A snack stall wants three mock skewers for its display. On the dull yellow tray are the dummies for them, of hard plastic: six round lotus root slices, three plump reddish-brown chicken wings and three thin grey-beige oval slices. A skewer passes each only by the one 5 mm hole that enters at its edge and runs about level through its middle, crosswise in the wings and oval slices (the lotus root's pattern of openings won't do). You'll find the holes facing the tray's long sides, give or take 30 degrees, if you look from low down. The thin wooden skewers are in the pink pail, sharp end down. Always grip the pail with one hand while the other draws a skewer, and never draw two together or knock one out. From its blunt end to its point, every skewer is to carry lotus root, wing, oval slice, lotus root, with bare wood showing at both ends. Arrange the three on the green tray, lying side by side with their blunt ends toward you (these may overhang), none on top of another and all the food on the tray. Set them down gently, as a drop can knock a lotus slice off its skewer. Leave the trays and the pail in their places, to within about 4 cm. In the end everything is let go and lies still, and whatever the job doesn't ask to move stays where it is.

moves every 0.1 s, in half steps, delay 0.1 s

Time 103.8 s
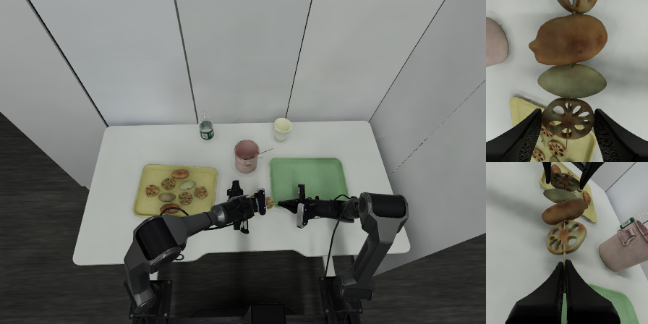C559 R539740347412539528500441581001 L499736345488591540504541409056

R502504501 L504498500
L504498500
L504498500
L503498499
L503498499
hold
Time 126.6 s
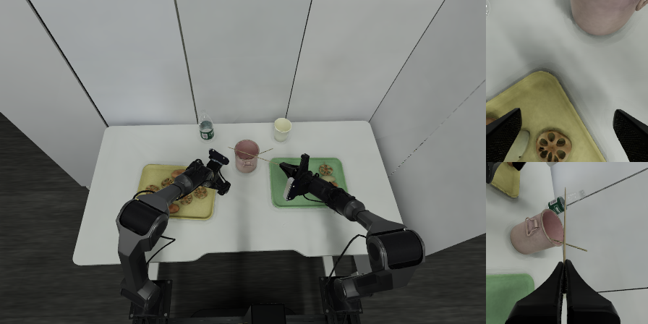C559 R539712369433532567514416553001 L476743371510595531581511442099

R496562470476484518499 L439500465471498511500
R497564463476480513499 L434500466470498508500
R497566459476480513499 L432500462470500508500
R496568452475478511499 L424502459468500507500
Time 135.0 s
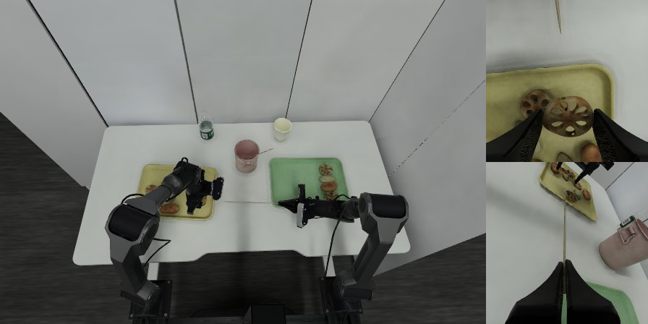C559 R540740348413540529500441581001 L468743352504600503480504402054

L527502493496512498500
L528498497496512498500
L528496497498510499500
L526494496496510498500
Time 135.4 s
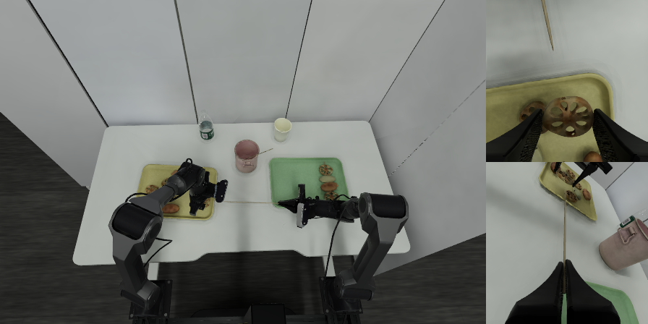C559 R540740348413540529500441581001 L472745351504600501474502403054

L520494496498508499500
L514494498
L510494498
L509494500
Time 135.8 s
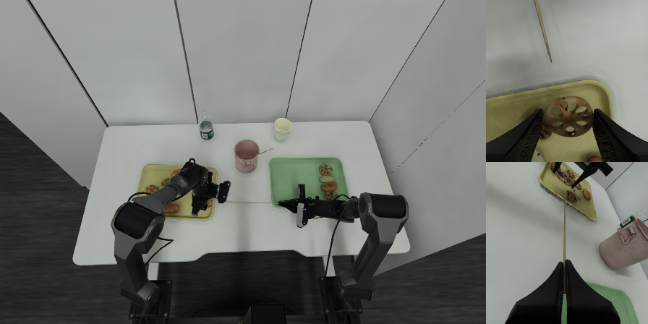C559 R540740348413540529500441581001 L473745351505600501472502404054

L509494500
L509494500
L507494499
L503496499
hold
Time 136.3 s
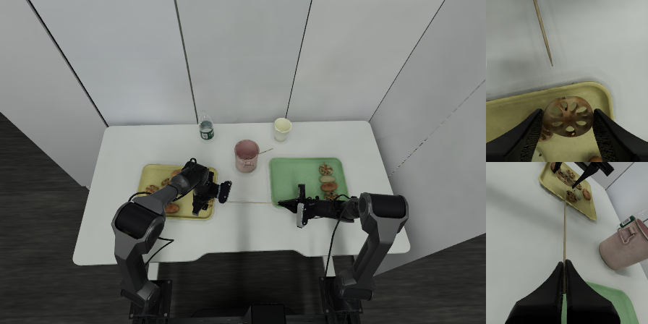C559 R540740348413540529500441581001 L474744351505600500471502404054

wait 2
L505500504503500499500
L509500509505502498500
L514500508
L518498508503502499500
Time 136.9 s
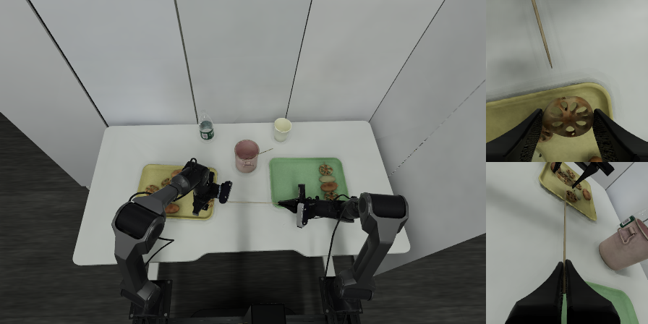C559 R540740348413540529500441581001 L475744350505600500470502405054

L515498505
L514500504500500500500
L513500501498498499500
L509502500
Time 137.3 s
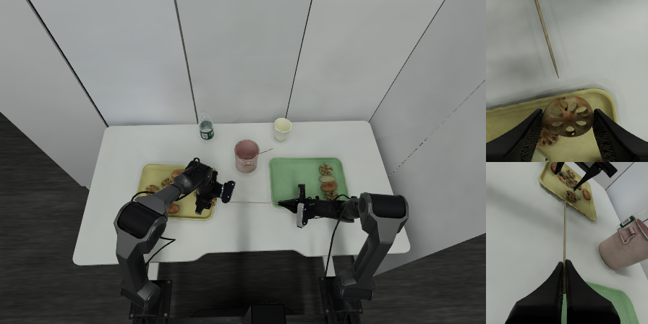C559 R540740348413540529500441581001 L477744352505600501468503405054

L504502500
hold
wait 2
L504500500
L507500499
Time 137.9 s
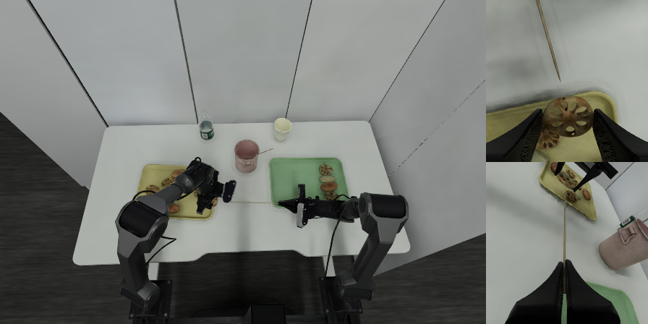C559 R540740348413540529500441581001 L478744352506600501469502405054

L510500498497500501500
L511502496
L510502498
L510500498496500498500
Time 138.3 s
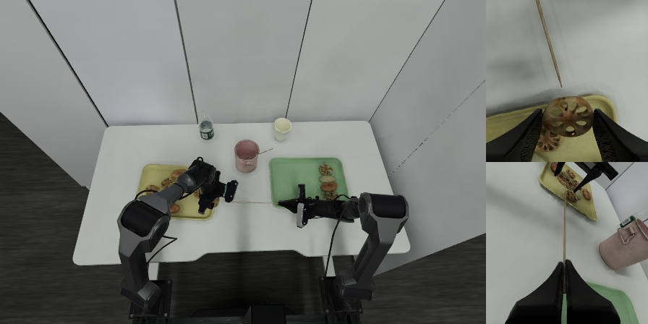C559 R540740348413540529500441581001 L480744351505600500469501405054

L509500500
L509500500
L509500500497500501500
L510500498
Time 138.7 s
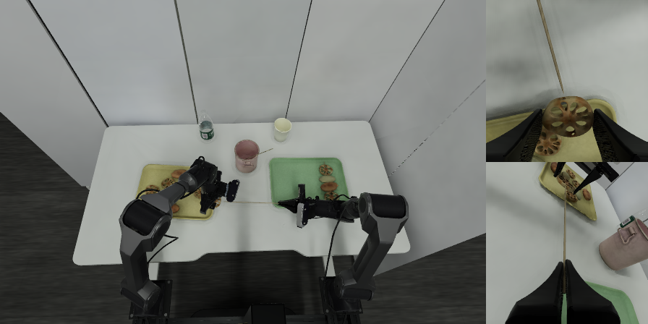C559 R540740348413540529500441581001 L481744351506600498469500405054

L510500498497500501500
L510500498
L512498499496500500500
L513498500
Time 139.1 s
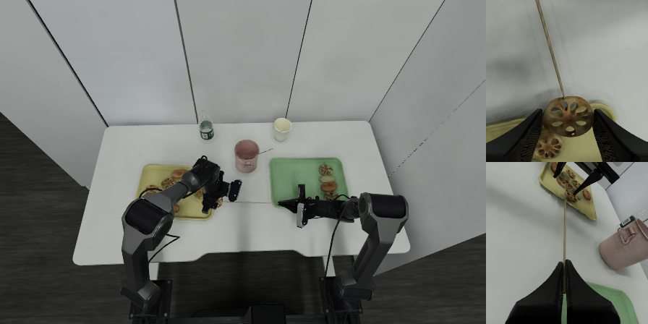C559 R540740348413540529500441581001 L483744351506600497469499405054

L516498499
L519498498500498500500
L528498497511498501500
L534498498521498498500
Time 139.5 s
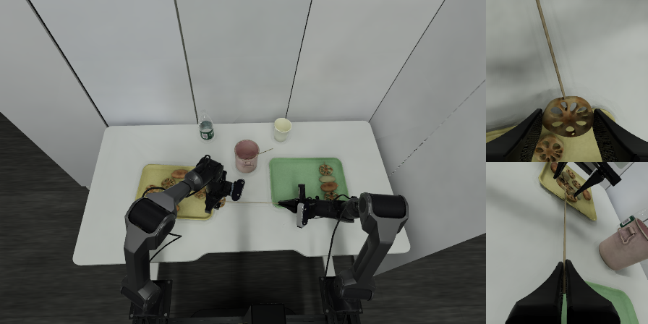C559 R540740348413540529500441581001 L486744350505600496469498405054

L538496500529498500500
L539492502531496499500
L540488499532494502500
L541484497534494502500
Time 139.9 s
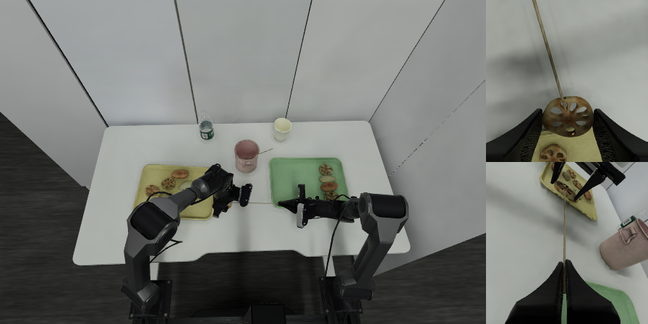C559 R540740347413540529499441581001 L493743350505599510471511405054

L541482497534494502500
L538484498531494503500
L531486499528496502500
L527486499522496501500
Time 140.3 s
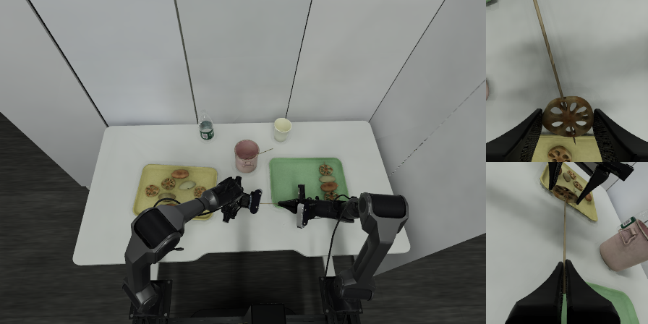C559 R540740347413539528499441580001 L500742349501597526473525407054

L522488499520498500500
L520490500518498499500
L520490500515500500500
L519492502515500500500
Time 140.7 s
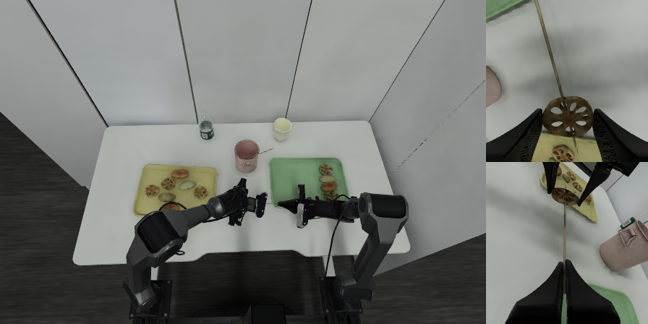C559 R539740347412539528499441581001 L503741348499594534475533409054

L519494502513500500500
L514494502512500499500
L509496504507500499500
L506496505
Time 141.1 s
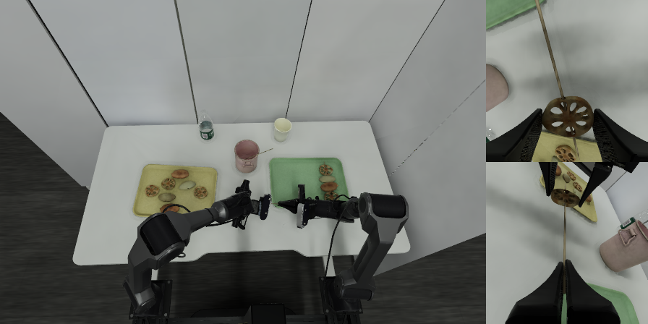C559 R539740347412539528500441581001 L505740348498592539476537410054

L505496504
L505496504
L505496504
L505496504
L504496502
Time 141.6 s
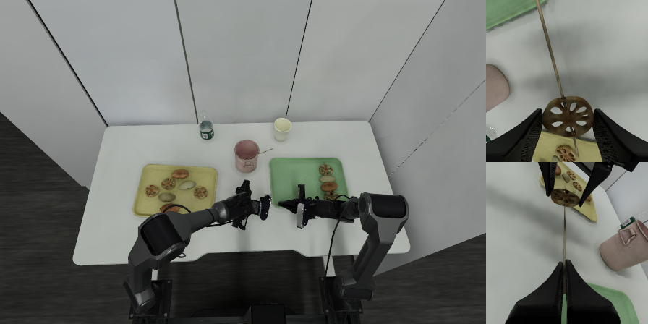C559 R540740347413539529500441581001 L505740348498592539475537411054

L504496502
L504498502
hold
hold
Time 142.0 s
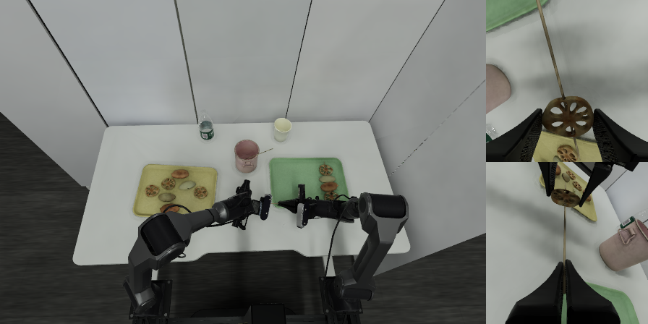C559 R540740347413539529500441581001 L505740348498592540475538411054

hold
hold
hold
L500498500500500500535
L500498500500500500535
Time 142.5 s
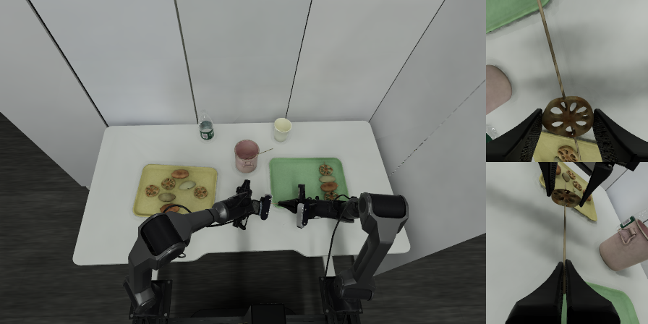C559 R540741347413540529499441581001 L505740348499592540475538411066

L500498500500500500522
R496494498
R498494499
R498494499
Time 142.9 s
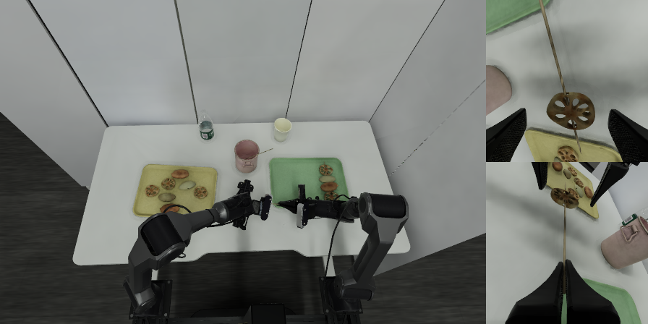C559 R540741348413541529499441581001 L505740348499592540475538411088

R498494499
R498494499 L468482494491500500500
L436464486482502501500
L416464490469496501500
L408478493459490503500
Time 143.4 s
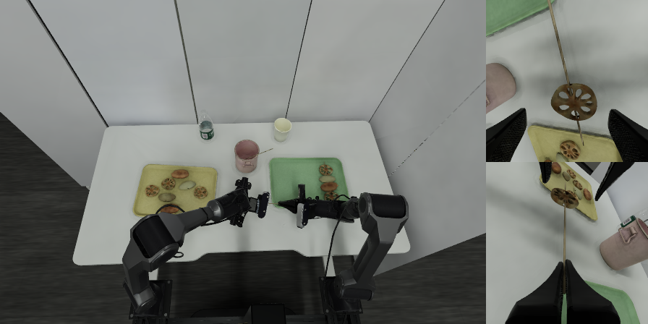C559 R540740348413540529500441581001 L500734348502594535475534409088

L416496506465476499500
L428502518477464496500
L437508526487456494500
L442510531490452493500
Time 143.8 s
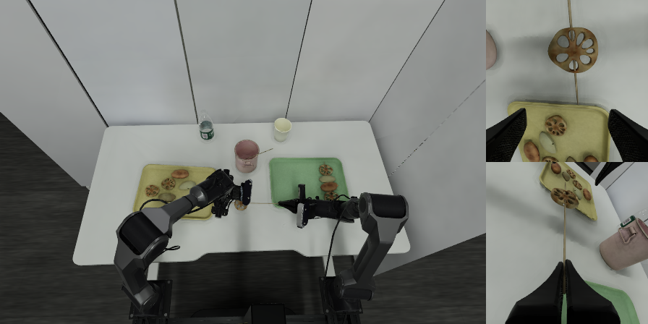C559 R540740348413540529500441581001 L487733351498598521491521403088

L445512530490448493500
L447516529490448493500
L448520527489448495500
L449522525489448495500
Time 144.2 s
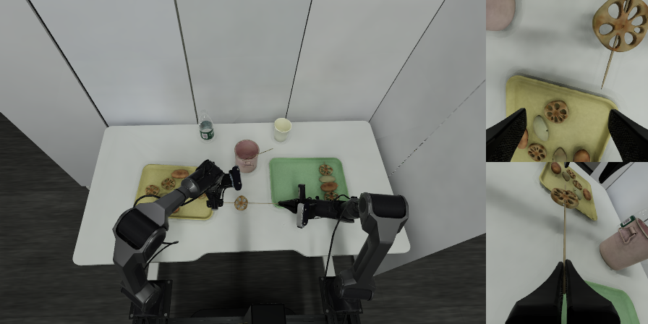C559 R540740348413540529500441581001 L479733358497598519518520404088

L451524526490448493500
L451524526490448493500
L453524525490448493500
L455522526490446493500
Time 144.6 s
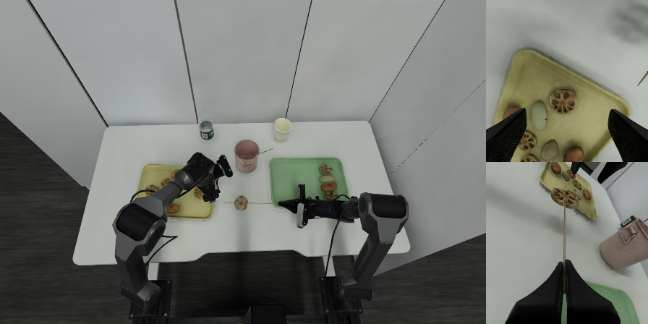C559 R540740348413540529500441581001 L472735363496599516544516412088

L456524524490446493500
L456524524491446491500
L456524524491448491500
L455524526491448491500
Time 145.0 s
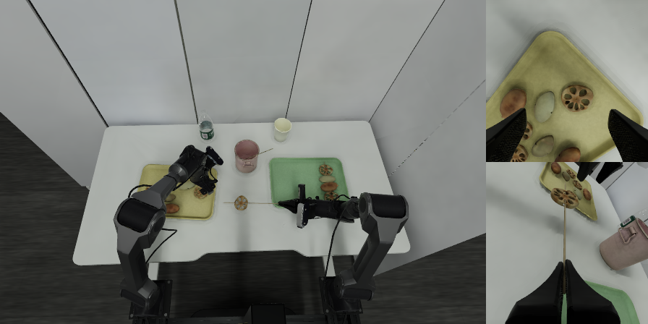C559 R540740348413540529500441581001 L465737369496599513567513427088

L455524526491448491500
L456524524491448491500
L458524525491448491500
L458524525491448491500
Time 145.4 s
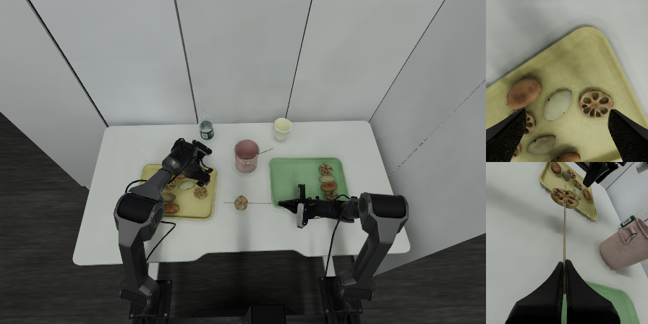C559 R540740348413540529500441581001 L458739374497599511585508448088

L458524525491448491500
L459524523491448491500
L460522521491450491500
L466520517492456494500
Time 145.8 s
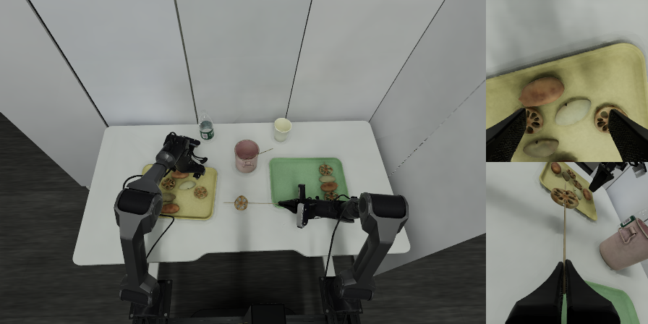C559 R540740348413540529500441581001 L451742380498600508596504473088

L470518513492462494500
L480516504493476497500
L486516502494480495500
L488514501494482495500
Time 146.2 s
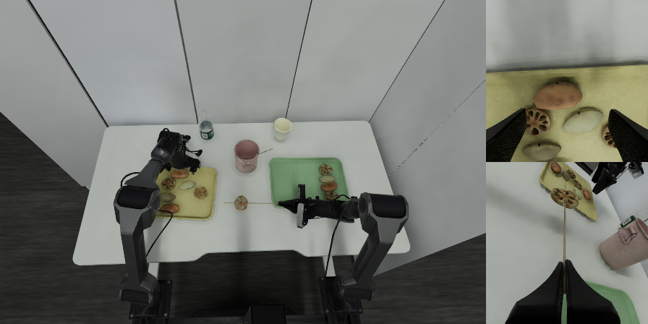C559 R540740348413540529500441581001 L447742382498600507599502488088

L485514504494480495500
L483514503493480497500
L483514503493480497500
L484514501492480494500
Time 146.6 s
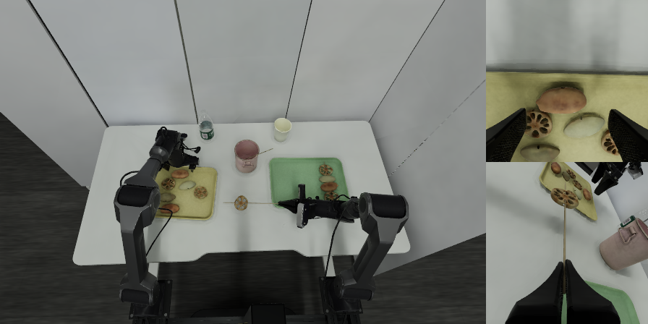C559 R540740348413540529500441581001 L445743384499600507600501497088

L490514498494486495500
L494512495493492497500
L496512494495496498500
L499512493495496498500
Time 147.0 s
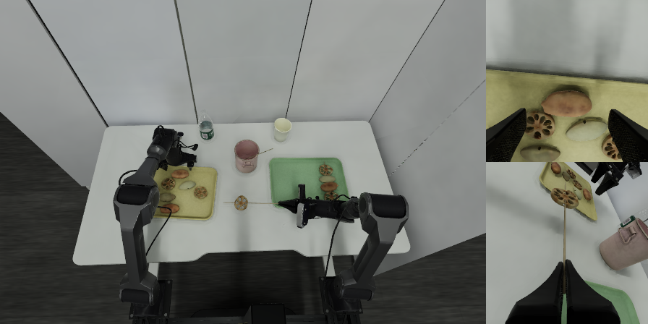C559 R540740348413540529500441581001 L444743385500600506600500502088

L499512493495496498500
L497512492494496499500
L499510493
L498506495
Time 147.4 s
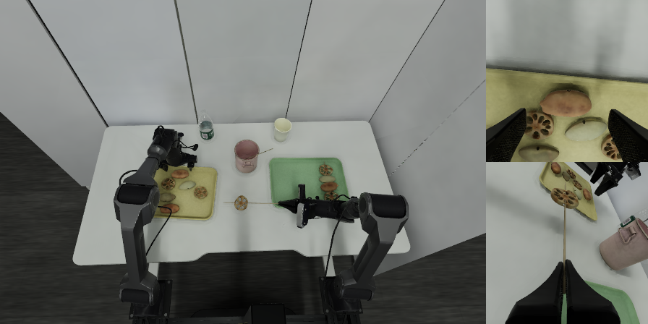C559 R540740348413540529500441581001 L444744384500600504600500503088

hold
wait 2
L499516497496508500500
L499530497491514500500
L499536497488518501500
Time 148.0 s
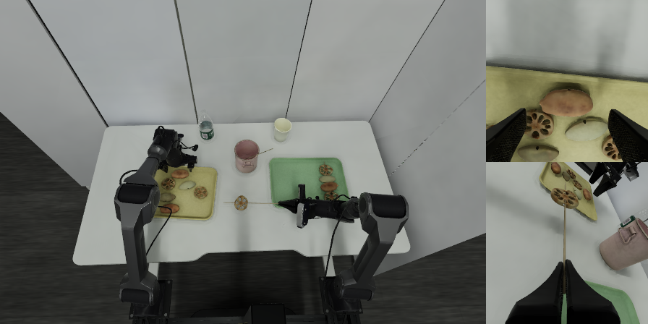C559 R540740348413540529500441581001 L444746384500600502600499502088

L499534497491516500500
L499526497496510500500
L500520500498506499500
L499518502
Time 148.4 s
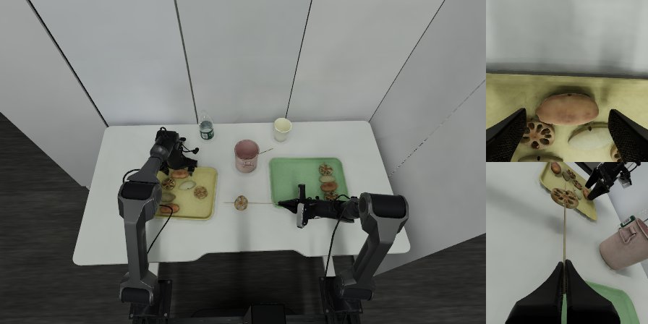C559 R540740348413540529500441581001 L444751383500600497600500496088

L500520500
L499520502
L499520502
L500516500
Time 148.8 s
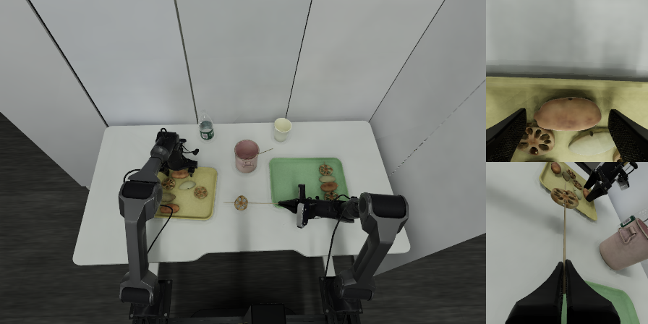C559 R540740348413540529500441581001 L444753383501600497600499496088

L501512498
L501508498
L501506498
L499506497
L499506497
L501506498
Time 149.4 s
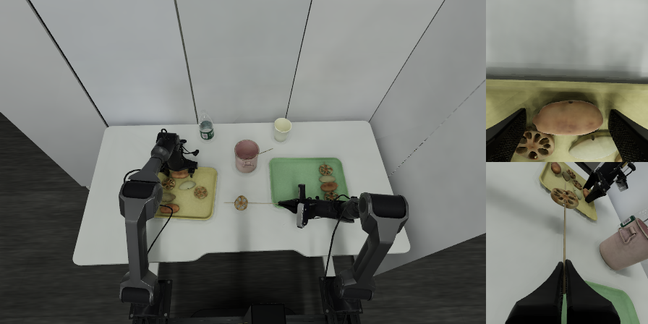C559 R540740348413540529500441581001 L444755383501600497600499496088

hold
hold
hold
hold
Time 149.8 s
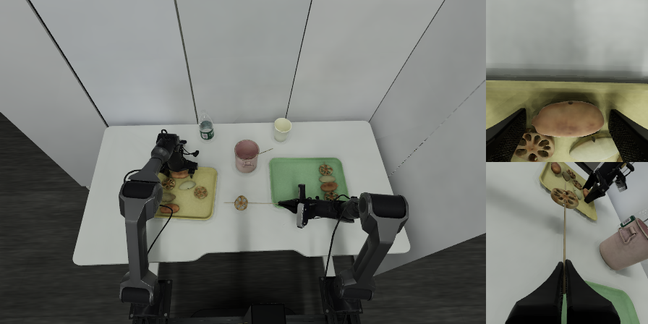C559 R540740348413540529500441581001 L444755383501600497600499495088

L500500500499500502495
L500500500499500502495
L498500499500500500495
L498498499500500500495
L498498499500500500495
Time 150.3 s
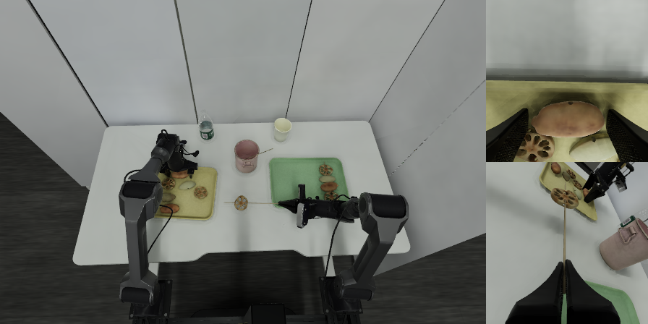C559 R540740348413540529500441581001 L444755383501600497600499495081

L500498500500500500495
L500498500500500500495
L500498500502500501495
L500498500500500500495
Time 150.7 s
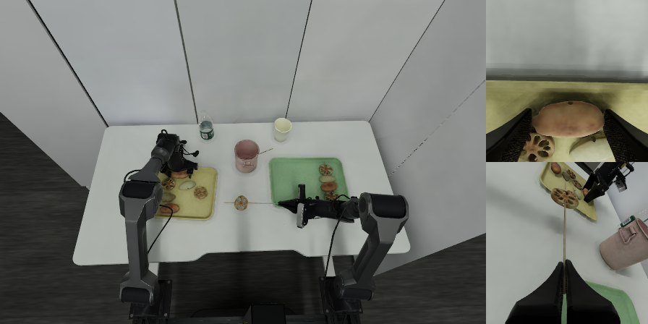C559 R540740348413540529500441581001 L444755383501600497600499495074

L500498500500500500495
L499498502502500501495
L499498502502500501495
L500498500500500500495
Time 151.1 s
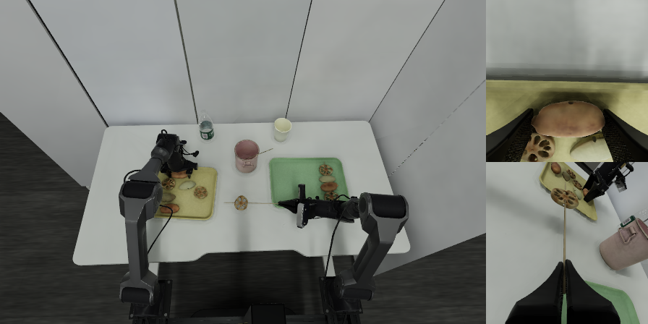C559 R540740348413540529500441581001 L444755383501600497600499495072

L500462500504502500508
L503426499511504501500
L515422487511518501500
L528436473511534501500
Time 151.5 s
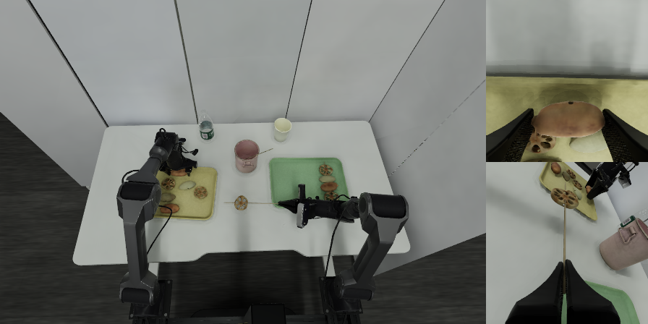C559 R540740348413540529500441581001 L444747384501600502600499494072

L538464460505546502500
L541480457504550502500
L539484463505552502500
L536484466506552501500
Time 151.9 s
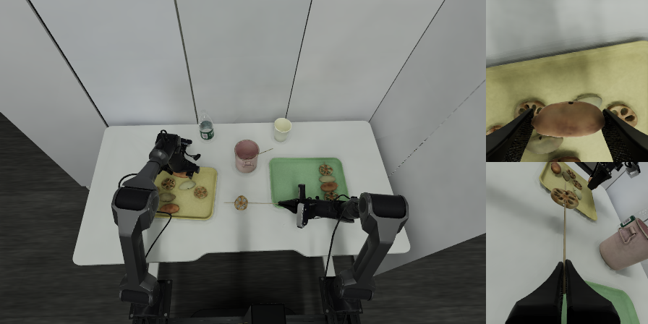C559 R540740348413540529500441581001 L449742376501600503595500469072

L533484467508552502500
L531486466505552502500
L531488466505552502500
L531490466505552502500
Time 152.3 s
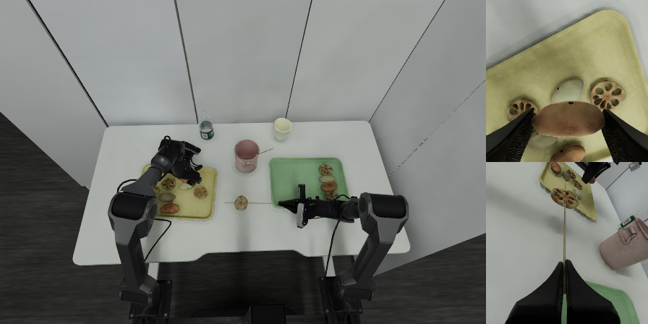C559 R540740348413540529500441581001 L454740370502600505583501444072

L530492468505550502500
L530494468504550502500
L532498468504550502500
L533500467504552502500
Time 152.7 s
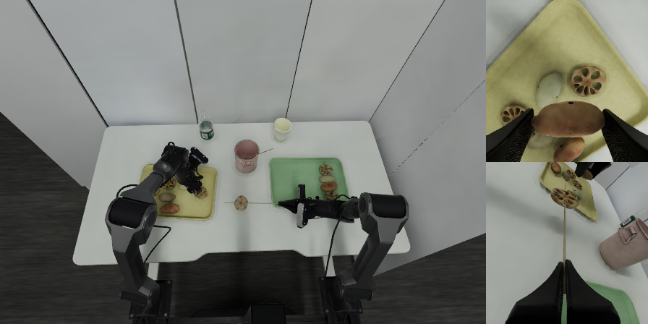C559 R540740348413540529500441581001 L458740364502600505564502424072

L535502467502552501500
L536504466502552501500
L538506465502550501500
L542510462503550499500
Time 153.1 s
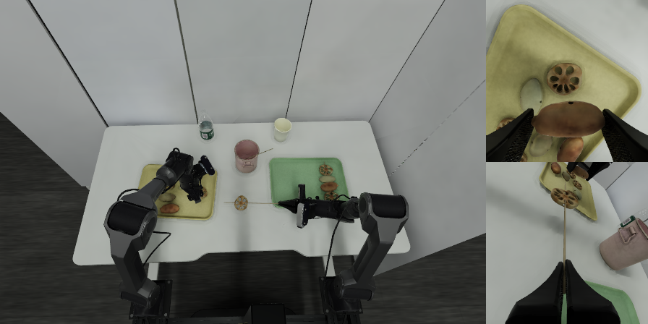C559 R540740348413540529500441581001 L462740358503600505540503408072

L544512461501548498500
L543512463501546498500
L535510472501534498500
L533506480501524498500
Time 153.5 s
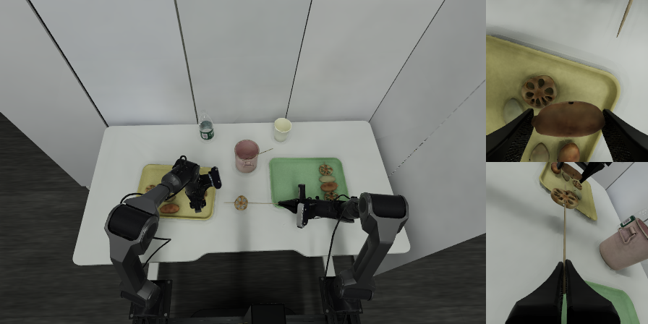C559 R540740348413540529500441581001 L468743352504600503516503401072

L531502486499516497500
L532502488496512498500
L529502489496510498500
L527502490496510498500
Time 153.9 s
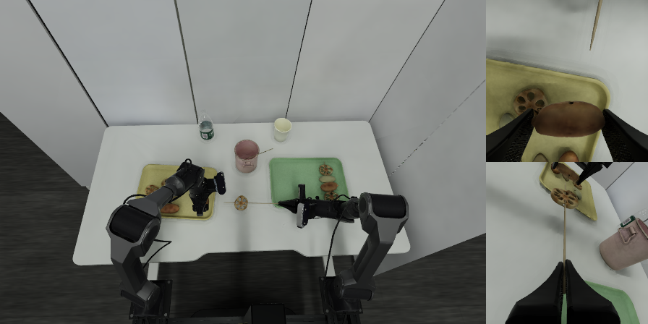C559 R540740348413540529500441581001 L471743351505600503509503400072

L526502492496508498500
L526504492496508498500
L524504491496508500500
L519504493496506500500
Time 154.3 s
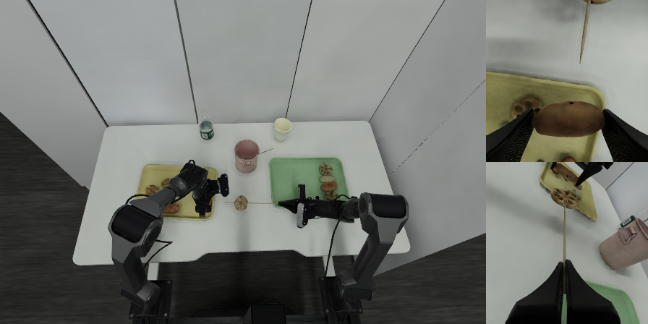C559 R540740348413540529500441581001 L474743350505600503505502400072

L513502495
L510502498
L510502498
L508502497
L508502497
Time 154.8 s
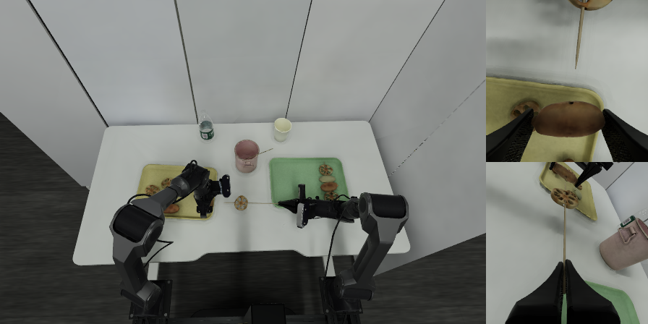C559 R540740348413540529500441581001 L475743349505600502504502400072

L507502499
L504500500
hold
hold
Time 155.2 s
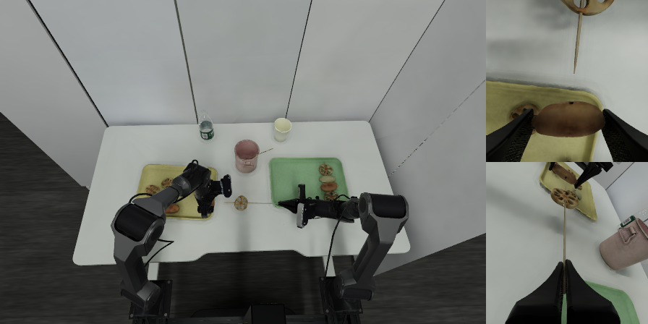C559 R540740348413540529500441581001 L476743349505600501504501400072

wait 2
L495502502504494500500
L491504505507488499500
L494504504504490500500
L498502504504492500500
L504498502502496501500
